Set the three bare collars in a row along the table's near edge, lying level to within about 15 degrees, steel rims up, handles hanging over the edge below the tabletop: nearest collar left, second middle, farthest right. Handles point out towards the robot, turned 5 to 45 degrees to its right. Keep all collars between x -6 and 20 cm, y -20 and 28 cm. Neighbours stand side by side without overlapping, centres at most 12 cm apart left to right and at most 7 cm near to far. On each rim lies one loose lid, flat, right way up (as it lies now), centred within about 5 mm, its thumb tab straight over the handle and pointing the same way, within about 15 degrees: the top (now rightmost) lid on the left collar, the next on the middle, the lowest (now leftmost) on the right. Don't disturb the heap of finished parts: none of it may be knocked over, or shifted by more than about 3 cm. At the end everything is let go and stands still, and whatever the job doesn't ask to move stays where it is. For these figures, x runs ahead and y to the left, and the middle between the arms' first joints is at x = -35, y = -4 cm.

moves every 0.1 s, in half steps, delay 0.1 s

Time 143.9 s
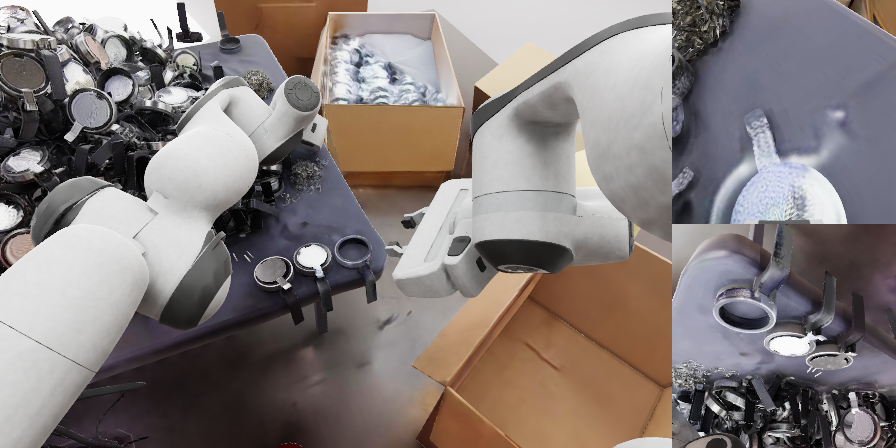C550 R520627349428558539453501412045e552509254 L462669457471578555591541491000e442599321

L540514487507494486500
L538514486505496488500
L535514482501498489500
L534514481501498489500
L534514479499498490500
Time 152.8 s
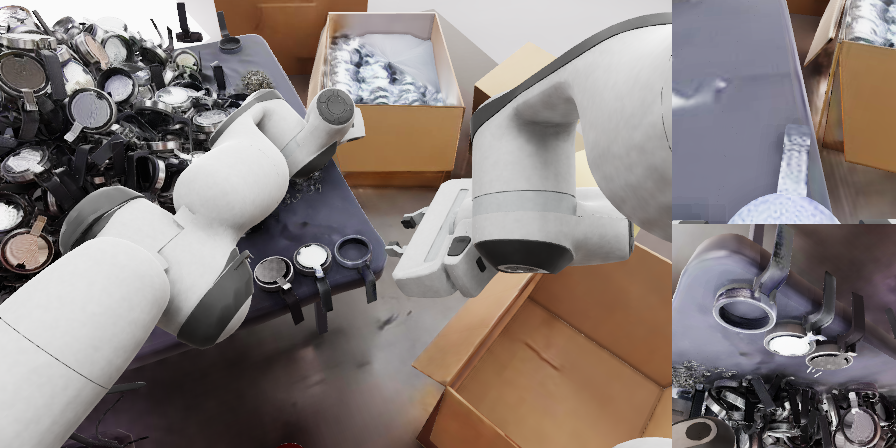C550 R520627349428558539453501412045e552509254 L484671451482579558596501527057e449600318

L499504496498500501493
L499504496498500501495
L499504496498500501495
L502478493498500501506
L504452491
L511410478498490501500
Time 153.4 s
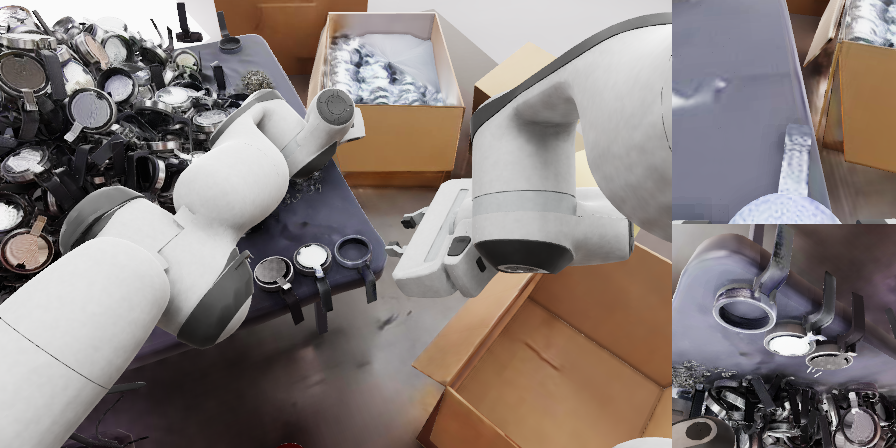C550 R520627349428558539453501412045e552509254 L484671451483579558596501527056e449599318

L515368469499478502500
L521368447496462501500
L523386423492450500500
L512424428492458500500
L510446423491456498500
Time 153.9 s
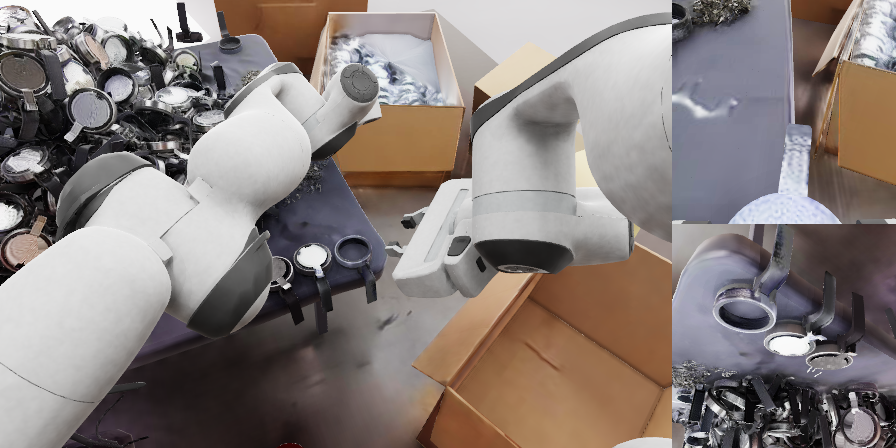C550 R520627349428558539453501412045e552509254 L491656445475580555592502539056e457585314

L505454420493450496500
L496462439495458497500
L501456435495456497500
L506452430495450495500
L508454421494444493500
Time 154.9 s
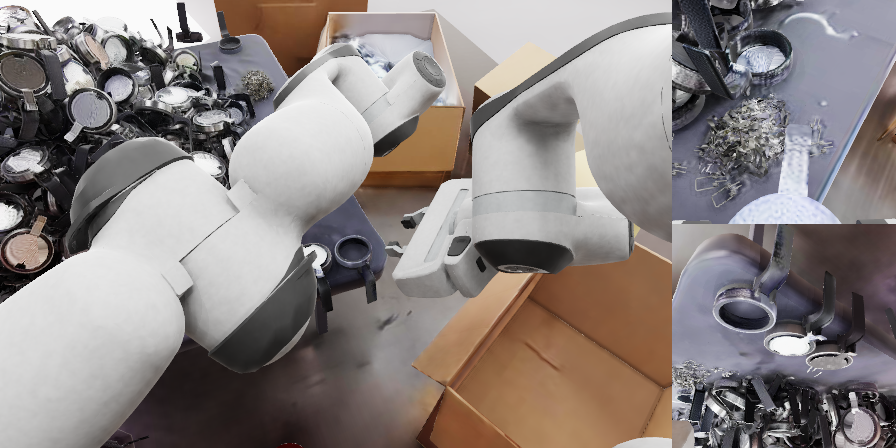C550 R520627349428558539453501412045e552509254 L501651418455585526555503584056e470573303

L501468427501438496500
L500468432501438496500
L501468434501438496500
L502468437501438498500
L500470440503438497500
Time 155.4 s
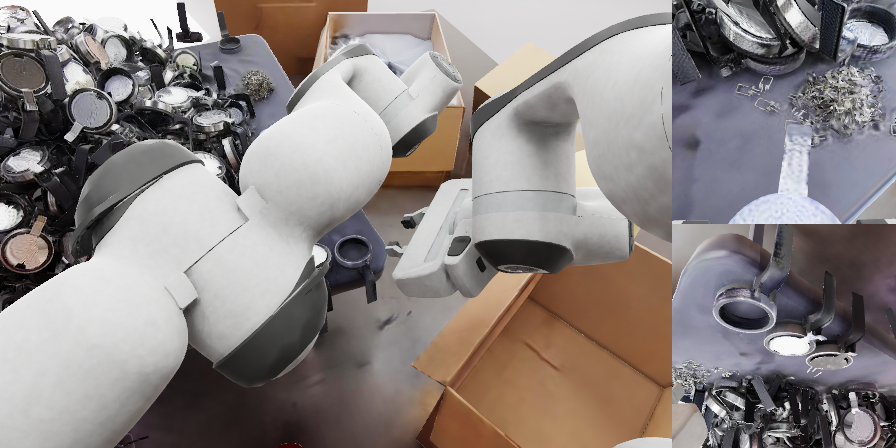C550 R520627349428558539453501412045e552509254 L504652404451587507521504598056e472571300

L501472442504440499500
L500474444504440499500
L500474444502438501500
L498472445502438501500
L496472447503438503500
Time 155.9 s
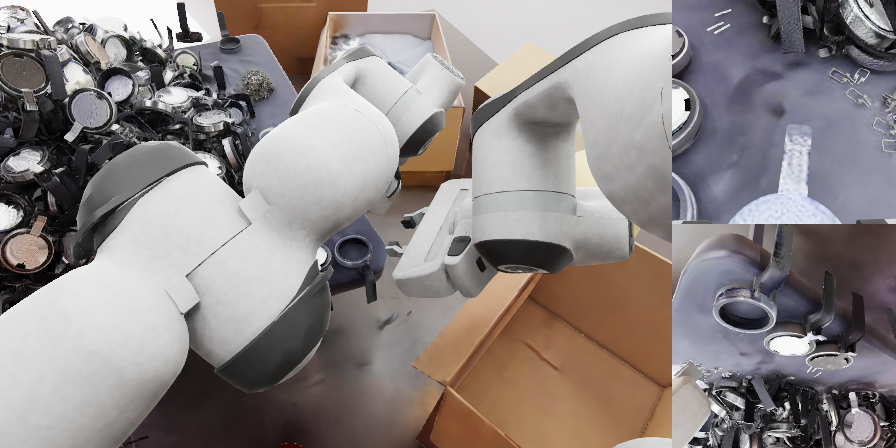C550 R520627349428558539453501412045e552509254 L505653393453588490486504599056e473571299

L495470452503438503500
L495468452501438504500
L494468454499438504500
L492468455500438506500
L491474457500438506500
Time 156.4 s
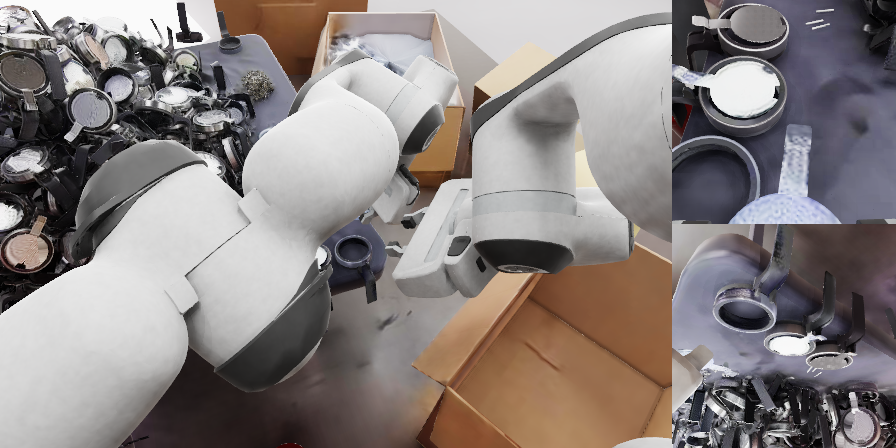C550 R520627349428558539453501412045e552509254 L506654384458587473452504588056e473571300

L489478459497438505500
L490482461495438505500
L488484462495438505500
L488486464493438506500
L491486465493438506500
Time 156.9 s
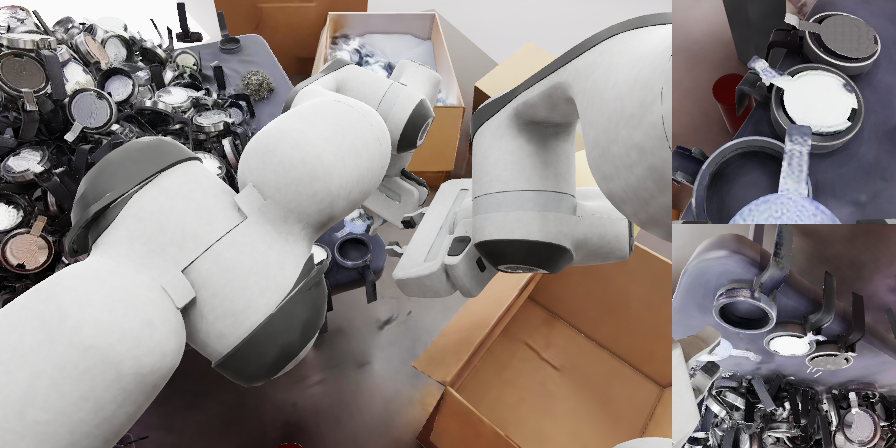C550 R520627349428558539453501412045e552509254 L507657377467585458424503565056e472570300

L491486467491438505500
L493486467489438505500
L494484469489438505500
L494484471486438504500
L494476479490454503500
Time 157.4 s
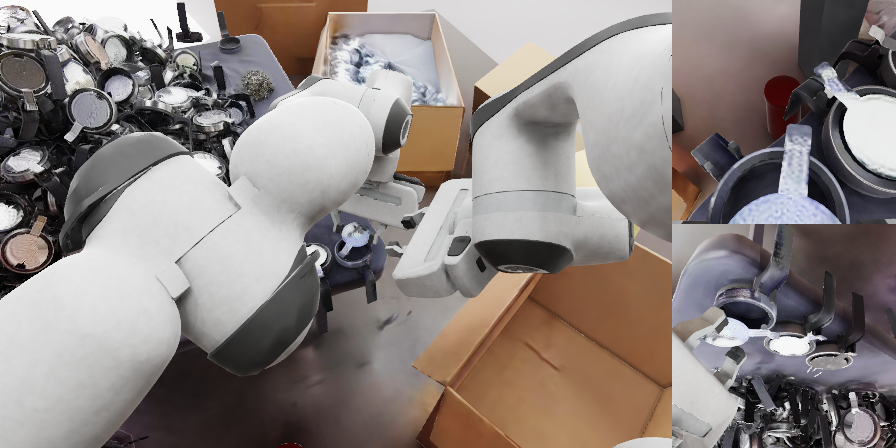C550 R520627349428558539453501412045e552509254 L507661373482582445406503535056e470570302

L495474481490454503500
L499474480488450501500
L499472482490460501500
L497474482490456501500
L498474484488450501500
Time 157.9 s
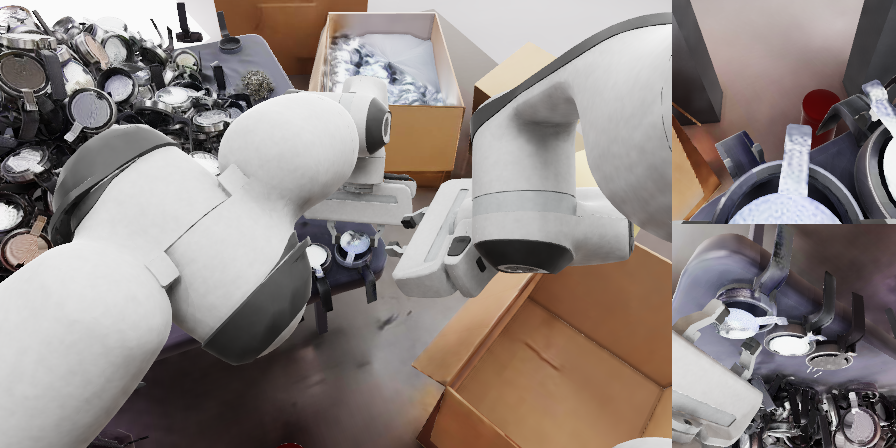C550 R520627349428558539453501412045e552509254 L507663370496578438401503510056e468569304

L498476486487444499500
L497478490487440497500
L495476491489456499500
L495472491494472500500
L498470492496484501500
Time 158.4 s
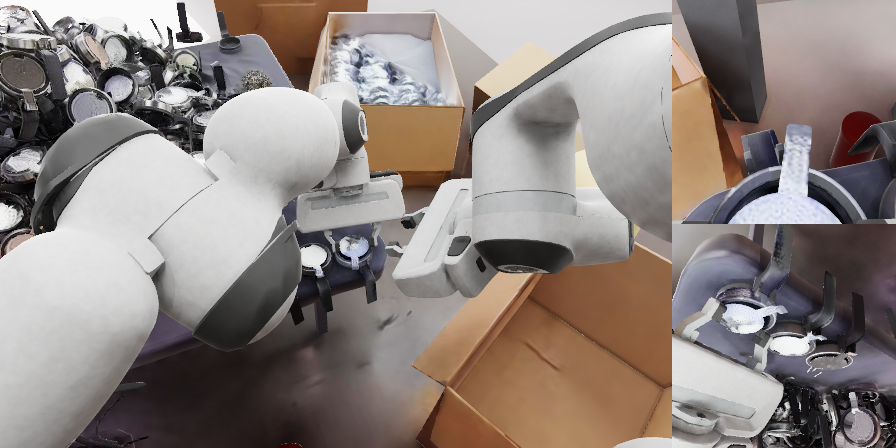C550 R520627349428558539453501412045e552509254 L506664369514574434402503482056e466567305

L504468493498488501500
L504468493498490501500
L502470493498490501500
L499472496498492501500
L497480497
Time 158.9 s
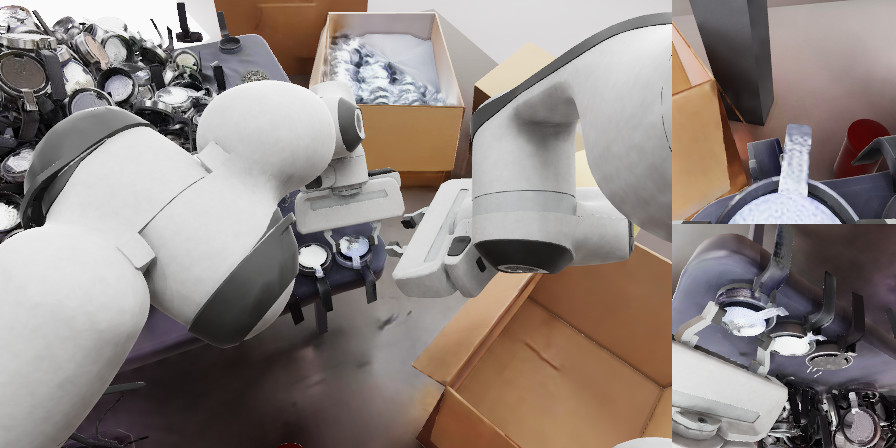C550 R520627349428558539453501412045e552509254 L507662369517574434403502478056e466565305

L498490499
hold
L498506501
L498508501
L499506502
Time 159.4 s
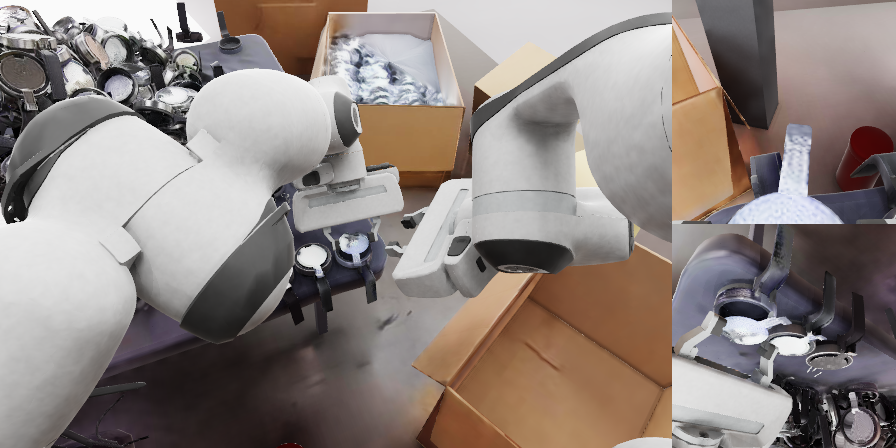C550 R520627349428558539453501412045e552509254 L507660368519573434403503475056e465562304

L499504504
L499502504
L499502504
L499502504
L501502504
L501502504
L501502504
L501504504
L499504502
L499504502
L498504501
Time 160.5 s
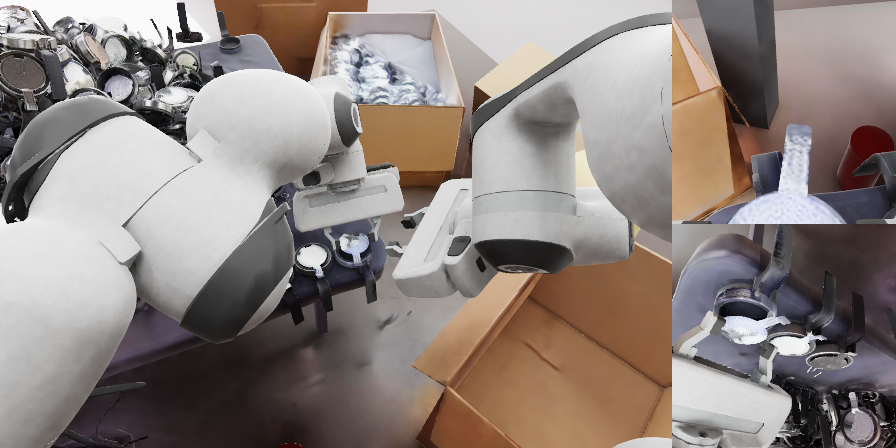C550 R520627349428558539453501412045e552509254 L507660368519573435403503475056e465562304

L498504501
hold
hold
hold
hold
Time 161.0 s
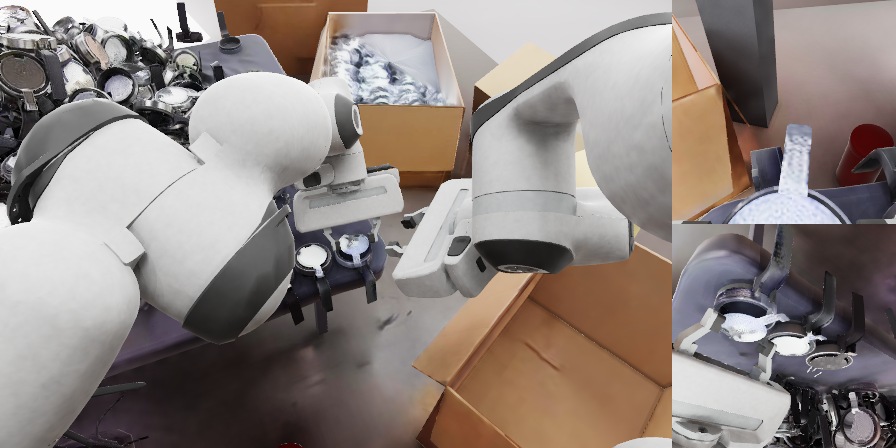C550 R520627349428558539453501412045e552509254 L507661369518573435403503476056e465563304

hold
L498500499500486500500
L498504501500470500500
L498508501500456500500
L501510498501448496500
L500504492500456494500
L501496487500468494500e514468474
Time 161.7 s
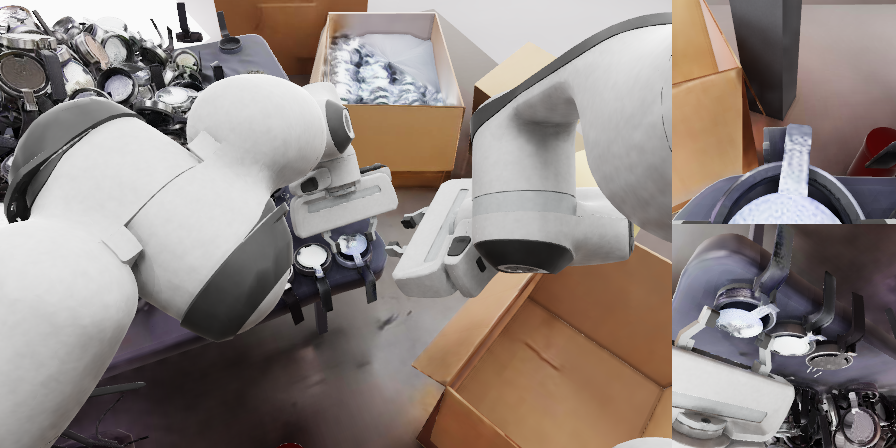C550 R520627349428558539453501412045e552509254 L506664371527574438408501460056e465563304

L503492487501478496500e518476473
L505494486501486498500
L507494486501490498500
L507494488501492496500
L506494490501492496500
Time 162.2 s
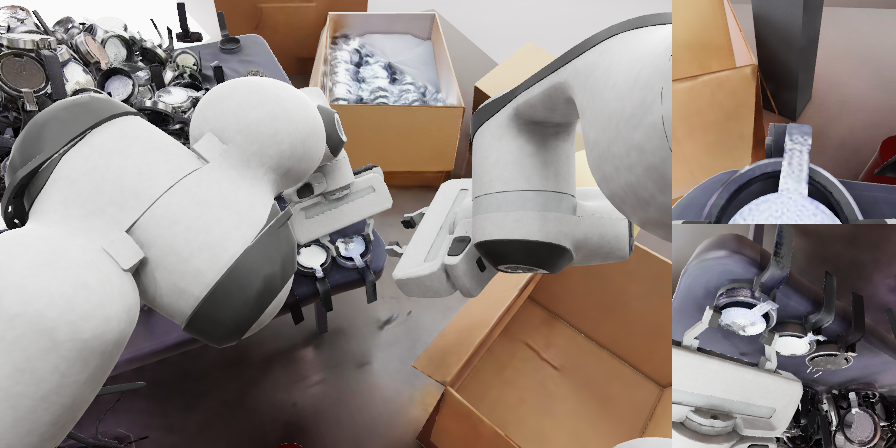C550 R520627349428558539453501412045e552509254 L506665370532574440411501453056e466561303

L504494491501492496500
L504494491501492496500
L502494491501492498500
L500494494
L501494496
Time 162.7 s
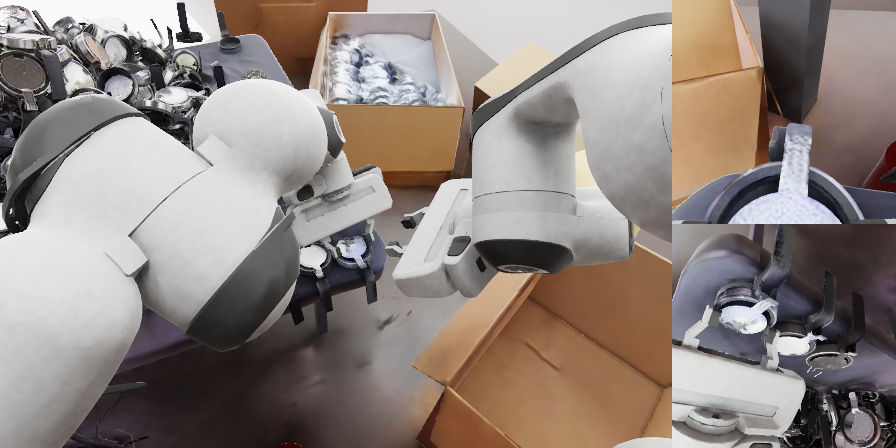C550 R520627349428558539453501412045e552509254 L506665369535573441413501451056e466561302

L501494498
L500496500
L500498500
hold
hold
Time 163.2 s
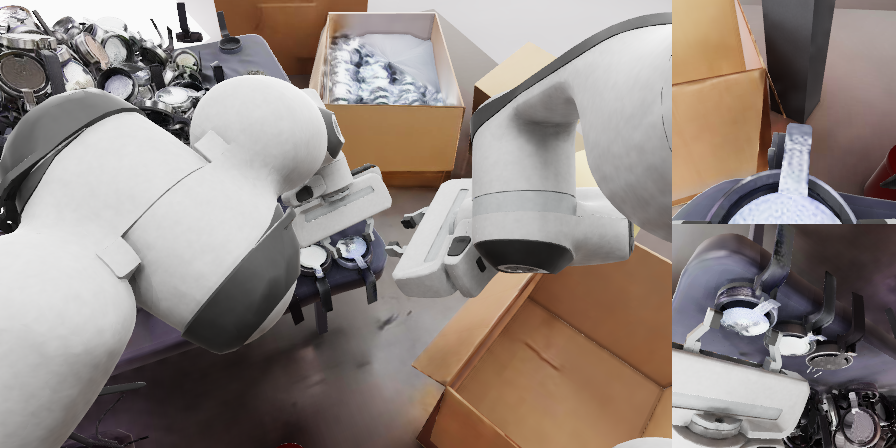C550 R520627349428558539453501412045e552509254 L506664369536574442414502449056e467559301

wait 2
L504502499
L506502498
L507502496
L507502496
L505502497
L504502499e511506493
Le511506493
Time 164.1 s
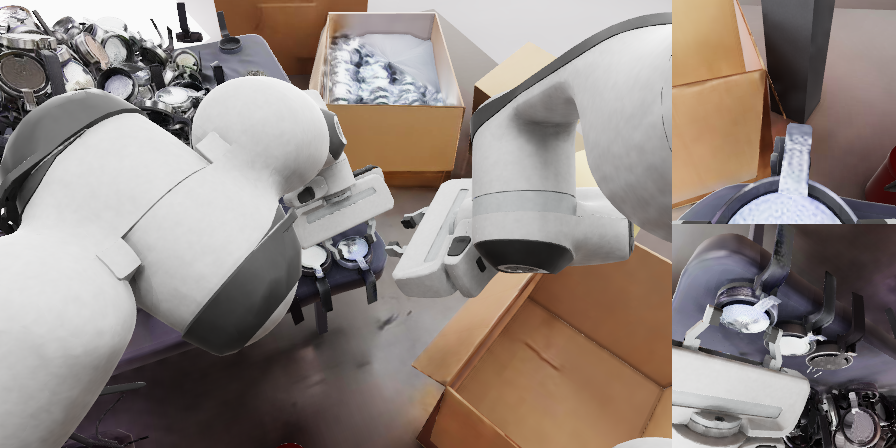C550 R520627349428558539453501412045e552509254 L507664368536574442414503450056e467559301

hold
L496502499
L496504499
L498504499
L498504501
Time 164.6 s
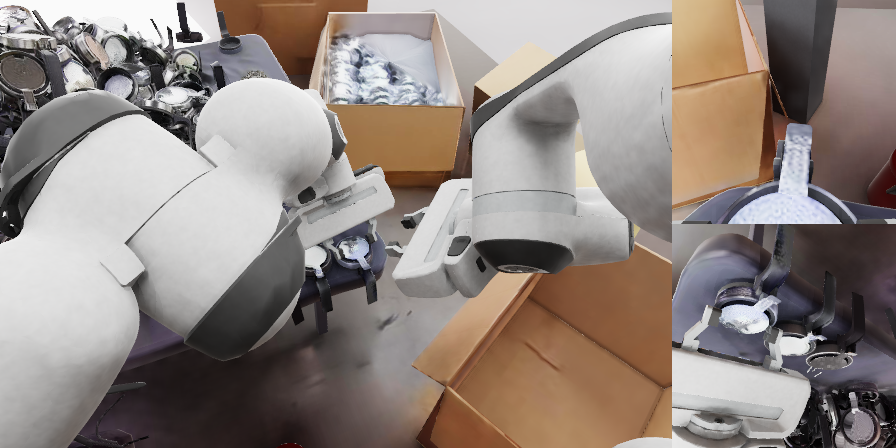C550 R520627349428558539453501412045e552509254 L507663368536574443414503449056e468559300

L501506502
L501506502
L502504501
L503502503
L503500503
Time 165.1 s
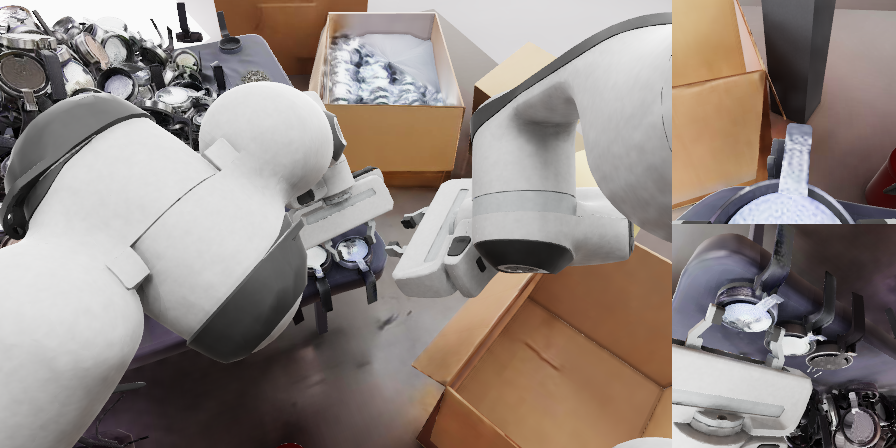C550 R520627349428558539453501412045e552509254 L507664368536573442414502450056e468559300

L502498506
L501498504
hold
hold
hold
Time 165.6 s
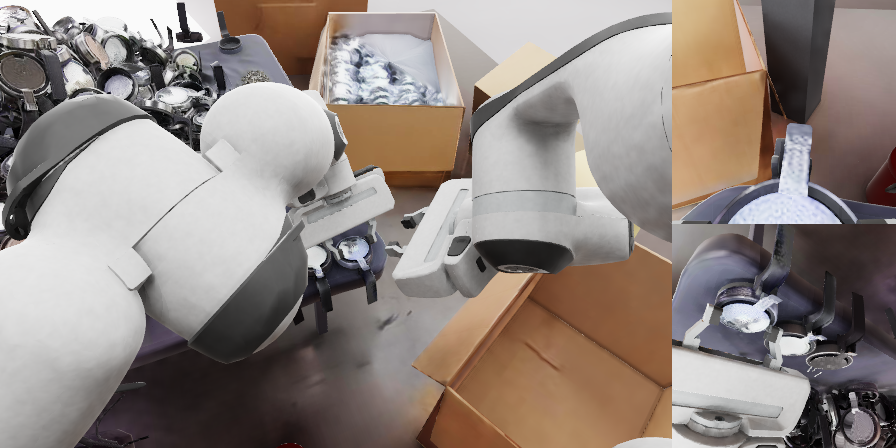C550 R520627349428558539453501412045e552509254 L507664368536574442413503450056e468560300

hold
hold
hold
L500500500500498500514
L500500500500498500509
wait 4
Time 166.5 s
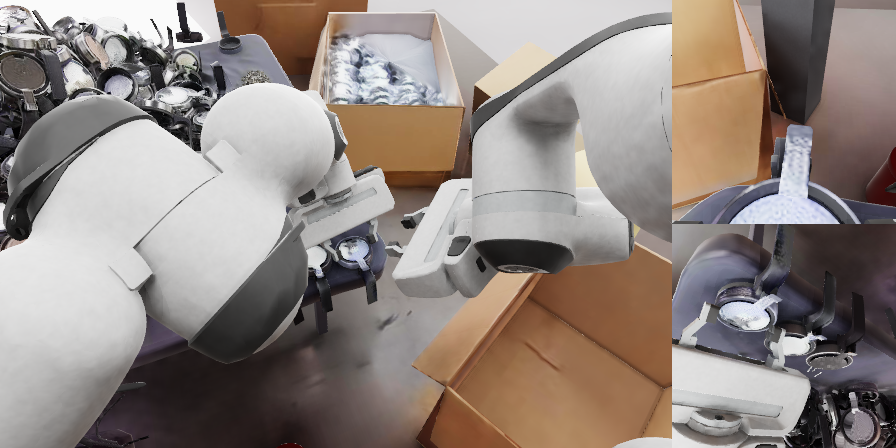C550 R520627349428558539453501412045e552509254 L507664368536574442413503450062e468559299

hold
L499476502
L497452503502500501500
L484434509512504505500
L472420512522508511500
L456416512531512516500
L444420507537516523500e517424425
L436426502541518522500e520424418
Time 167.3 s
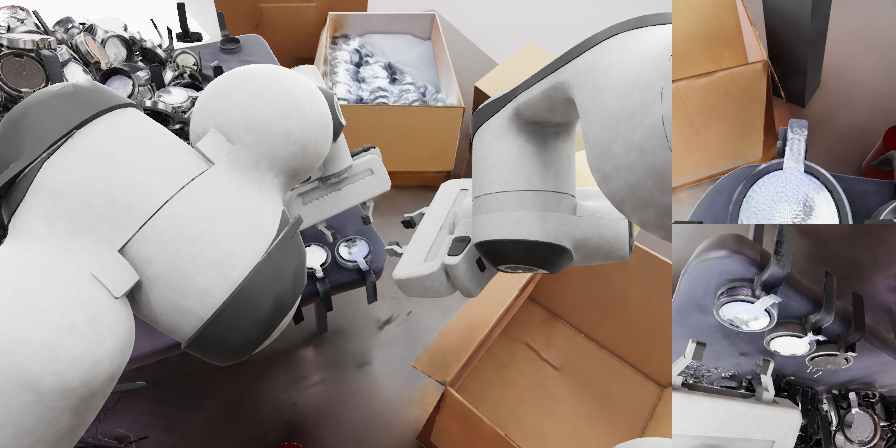C550 R520627349428558539453501412045e552509254 L504655374531581450413504451062e469555296

L432434500542520524500
L430440500544522524500
L428442501542522524500
L428440501541522522500
L428438501539522523500
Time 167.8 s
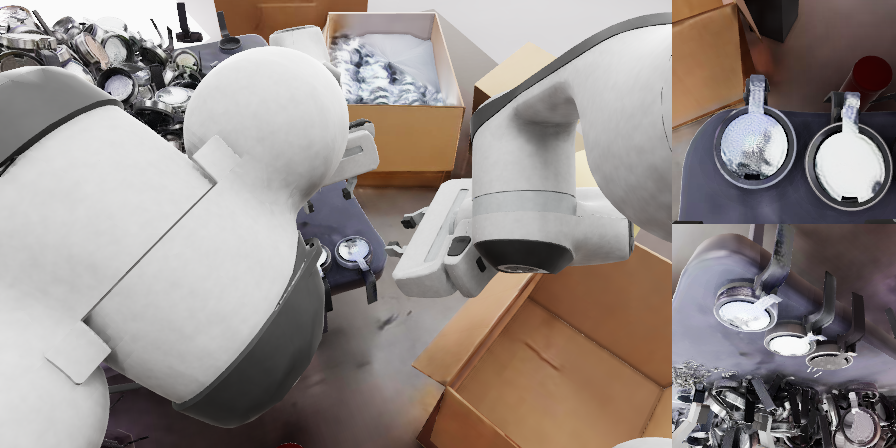C550 R520627349428558539453501412045e552509254 L494643380514595473408503460062e473546284

L446456492527518516500e502458439
L464474481513512509500e499470459
L477492477505510505500
L485500481501508504500
L487500483501508502500
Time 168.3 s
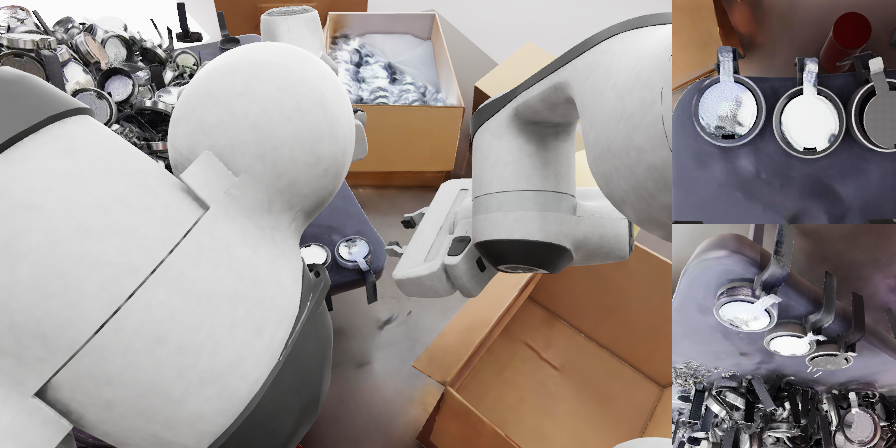C550 R520627349428558539453501412045e552509254 L487636381506599487406501465062e474542277

L488498485501508502500
L490496486501506502500
L494494487
L497494490
L501494496
